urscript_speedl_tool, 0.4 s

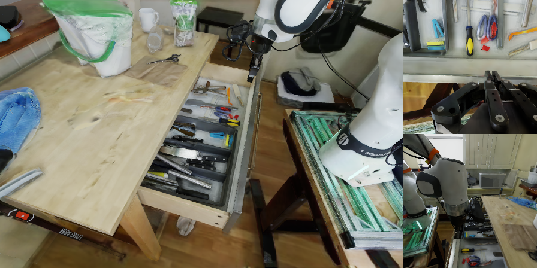R 214 411 653, -3 100 -1, 25 2 97, 8. Camera 448, 5 75 66, 100 -6 0

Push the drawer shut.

speedl(in_tool([-0.001, 0.000, 0.000, 0.00, -0.02, 0.01]), a=5)
rq_move(229)
